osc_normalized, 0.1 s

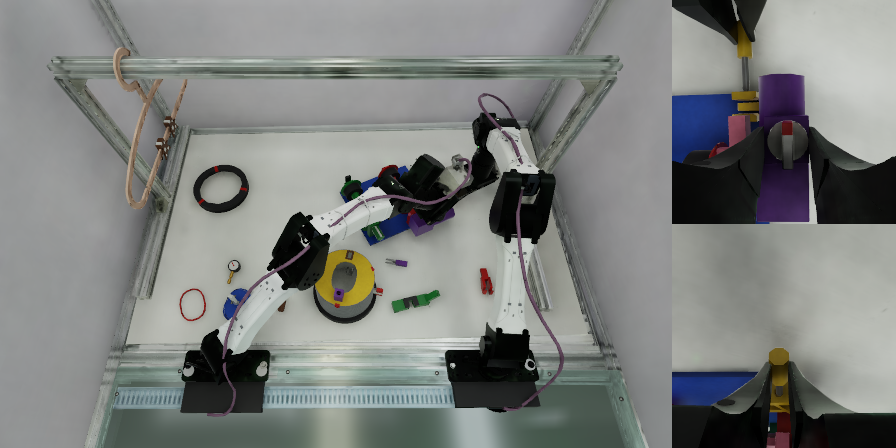R 464 -309 35, -2 2 -100, -91 -42 0, 14. L 381 -229 88, 30 -70 -65, -92 -40 0, 34. Camera -167 16 969, 51 3 -86, -1 -100 -4

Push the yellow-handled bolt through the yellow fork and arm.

[0.000, 0.000, 0.000, -0.002, -0.003, 0.001, 0.99, 0.000, 0.000, 0.000, 0.000, 0.000, 0.000, 0.58]
